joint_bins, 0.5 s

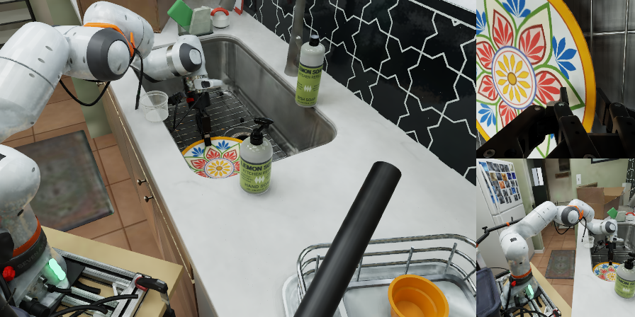R joints -2 63 -6 -66 -18 102 54, 167 620 52, 34 -46 -82, -50 65 -57, 32. Camera 592 -307 884, -24 71 -67, 95 32 0

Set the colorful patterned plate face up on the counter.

129 127 128 129 128 122 129 93
